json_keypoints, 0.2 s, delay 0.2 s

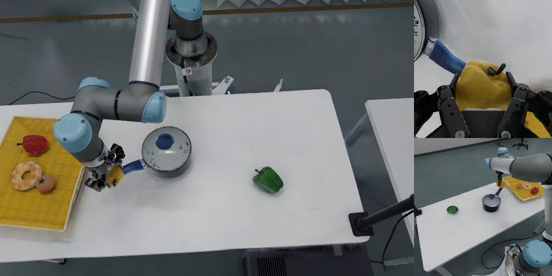R 700 126 147, 0 0 -100, 100 -1 0, 66. Camera 833 543 1022, -39 -22 -89, -46 89 -2
{"arm": {"points": [700.4, 125.3, 267.1, 657.1, 126.0, 147.2, 743.5, 125.0, 147.1]}}

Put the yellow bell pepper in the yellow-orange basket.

{"arm": {"points": [700.5, -48.2, 273.9, 676.8, -47.8, 153.9, 723.6, -48.4, 153.8]}}
